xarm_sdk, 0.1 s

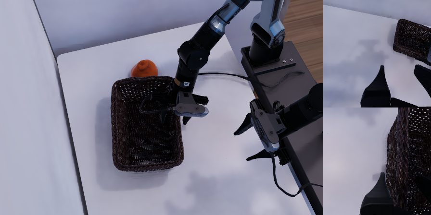R 342 -132 84, 28 28 -92, 95 -19 23, 60. L 226 59 236, 65 -5 -76, 12 -98 16, 61. Camera 526 393 1112, -13 -48 -87, -96 27 0
right.set_servo_cartesian([341.6, -132.0, 84.0, 165.9, -18.9, 83.6])
right.set_gripper_position(513)
left.set_servo_cartesian([225.6, 58.6, 236.1, 167.8, -39.4, 14.9])
left.set_gripper_position(522)

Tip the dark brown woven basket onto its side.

right.set_servo_cartesian([339.0, -131.6, 77.2, 166.9, -18.3, 83.6])
right.set_gripper_position(509)
left.set_servo_cartesian([225.5, 58.7, 236.1, 167.8, -39.4, 14.9])
left.set_gripper_position(512)
